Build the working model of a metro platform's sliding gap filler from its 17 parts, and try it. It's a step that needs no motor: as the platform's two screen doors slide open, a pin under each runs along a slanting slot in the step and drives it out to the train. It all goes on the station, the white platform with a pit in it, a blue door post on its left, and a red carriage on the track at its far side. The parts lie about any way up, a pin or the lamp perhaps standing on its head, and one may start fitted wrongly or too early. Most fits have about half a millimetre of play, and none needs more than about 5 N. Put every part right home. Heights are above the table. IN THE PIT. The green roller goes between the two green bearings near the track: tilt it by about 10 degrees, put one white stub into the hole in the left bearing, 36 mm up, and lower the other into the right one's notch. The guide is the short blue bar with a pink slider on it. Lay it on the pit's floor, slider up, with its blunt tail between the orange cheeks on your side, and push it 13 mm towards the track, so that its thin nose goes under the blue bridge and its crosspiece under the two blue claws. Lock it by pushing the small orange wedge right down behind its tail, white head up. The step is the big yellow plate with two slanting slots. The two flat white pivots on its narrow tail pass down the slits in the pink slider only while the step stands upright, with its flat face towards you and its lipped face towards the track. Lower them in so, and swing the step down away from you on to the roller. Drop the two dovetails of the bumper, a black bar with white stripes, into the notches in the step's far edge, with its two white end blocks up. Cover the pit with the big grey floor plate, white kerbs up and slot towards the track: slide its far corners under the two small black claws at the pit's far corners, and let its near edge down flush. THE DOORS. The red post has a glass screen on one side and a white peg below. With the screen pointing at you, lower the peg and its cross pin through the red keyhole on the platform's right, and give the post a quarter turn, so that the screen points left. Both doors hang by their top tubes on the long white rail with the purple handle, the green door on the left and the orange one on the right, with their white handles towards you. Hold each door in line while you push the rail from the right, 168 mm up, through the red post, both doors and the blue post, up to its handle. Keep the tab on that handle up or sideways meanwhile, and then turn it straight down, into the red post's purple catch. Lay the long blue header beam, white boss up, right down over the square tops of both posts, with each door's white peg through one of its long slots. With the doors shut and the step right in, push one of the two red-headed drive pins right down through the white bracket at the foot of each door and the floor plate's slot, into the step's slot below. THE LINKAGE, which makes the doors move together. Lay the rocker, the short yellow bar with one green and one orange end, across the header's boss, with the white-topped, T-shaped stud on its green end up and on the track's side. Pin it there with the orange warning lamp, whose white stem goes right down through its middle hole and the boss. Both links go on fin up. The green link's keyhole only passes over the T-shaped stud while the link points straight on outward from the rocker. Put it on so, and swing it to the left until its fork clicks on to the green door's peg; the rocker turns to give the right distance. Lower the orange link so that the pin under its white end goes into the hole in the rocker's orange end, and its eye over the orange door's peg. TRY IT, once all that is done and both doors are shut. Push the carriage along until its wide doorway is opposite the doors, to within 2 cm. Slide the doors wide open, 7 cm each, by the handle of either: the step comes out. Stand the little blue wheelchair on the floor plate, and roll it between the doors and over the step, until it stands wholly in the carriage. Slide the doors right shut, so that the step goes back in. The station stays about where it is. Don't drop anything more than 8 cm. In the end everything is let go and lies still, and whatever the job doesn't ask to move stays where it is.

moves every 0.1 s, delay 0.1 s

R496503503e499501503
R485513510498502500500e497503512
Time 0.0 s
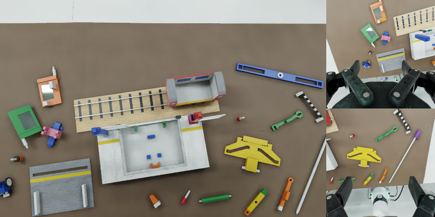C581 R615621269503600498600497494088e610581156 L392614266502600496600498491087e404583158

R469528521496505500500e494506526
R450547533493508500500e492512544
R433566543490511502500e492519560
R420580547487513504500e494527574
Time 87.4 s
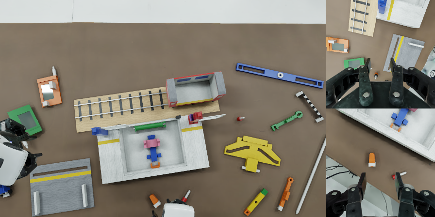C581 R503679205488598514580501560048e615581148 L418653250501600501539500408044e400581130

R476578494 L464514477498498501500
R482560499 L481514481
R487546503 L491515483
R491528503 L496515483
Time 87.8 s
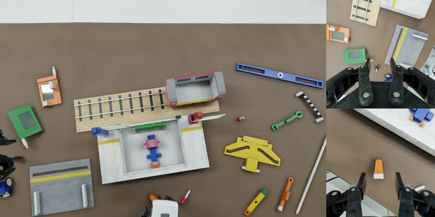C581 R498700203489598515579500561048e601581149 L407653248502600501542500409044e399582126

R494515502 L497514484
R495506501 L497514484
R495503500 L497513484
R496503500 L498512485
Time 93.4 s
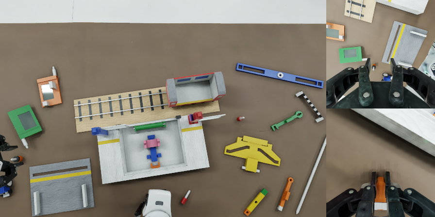C581 R494717206489598515579500561016e585584150 L406657244500600499541499409044e398582124

R502448496500503505490 L522497493505489498500
R505434491499510512490 L543495488509480496500
R508426486498515519490 L561494482513473493500
R512427488496521525490 L572494477516469490500
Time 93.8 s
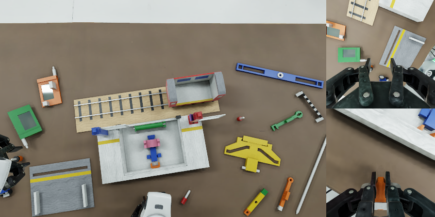C581 R491701206482597516584507554016e596582150 L416655243501600504555503416044e399583120

R516433488494523529490 L574494473518466488500
R516444497491525533490 L573494471518465486500
R514454504489526535490 L570494471517465485500
R512465512485525535490 L568494473516465483500
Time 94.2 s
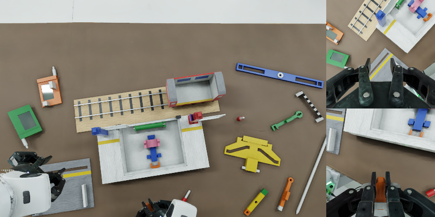C581 R492684207461591517588531535016e613580149 L437653237506598519577507437044e400586110

R509473517482524535490 L567493475515466482500
R507480521481522533490 L567493477515466480500
R503484521481518532490 L566492478514466479500
R501488523480515530490 L565492479514467478500
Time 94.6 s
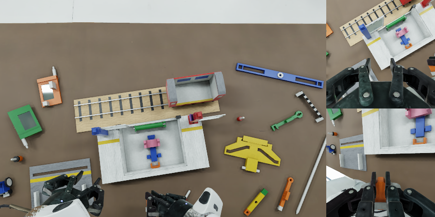C581 R495673218435574519575566502016e627584155 L464651229513592537596498471044e403592097

R500490524479512529490 L564491480513467477500
R498492528478510529490 L557490483512471478500
R496492532477508529490 L551490486511474479500
R494493532478506527490 L536500499508480484500
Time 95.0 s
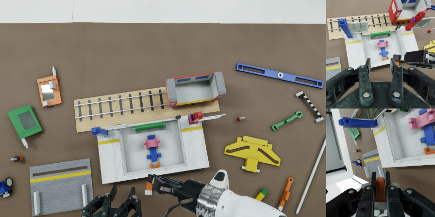C581 R496671230423560520558580483016e634590169 L483650224517585550598482497044e407596091

R493494531479504525490 L525510510506486488500
R491496522483502521490 L513515518504491492500
R490498515487501517490 L507517520503495494500
R489501504491499512490 L505512515501497495500
